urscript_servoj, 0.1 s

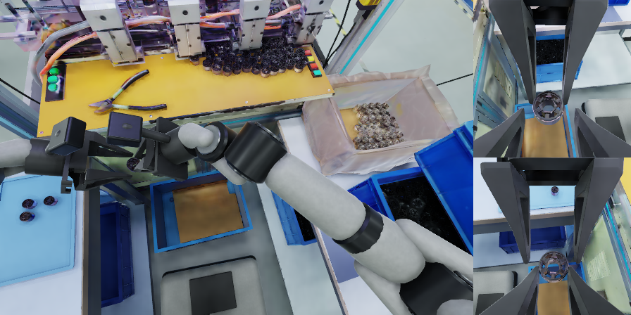R joints -21 30 -38 -115 5 37 -52, 441 81 252, 5 78 -62, 100 -6 0, 24. L joints -29 57 -40 -99 28 -4 -64, 441 109 248, -3 -85 -52, -100 4 0, 42. Camera 268 -40 652, 37 -14 -92, -16 -98 9
servoj([-0.3745, 0.5175, -0.6685, -2.0086, 0.0946, 0.6525, -0.9092]) # right
rq_move(186) # right
servoj([-0.4984, 1.0023, -0.6909, -1.7240, 0.4928, -0.0765, -1.1135]) # left
rq_move(136) # left

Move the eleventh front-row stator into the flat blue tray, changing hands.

servoj([-0.3758, 0.5136, -0.6712, -2.0058, 0.0918, 0.6489, -0.9144]) # right
rq_move(199) # right
servoj([-0.5011, 1.0021, -0.6939, -1.7246, 0.4924, -0.0707, -1.1139]) # left
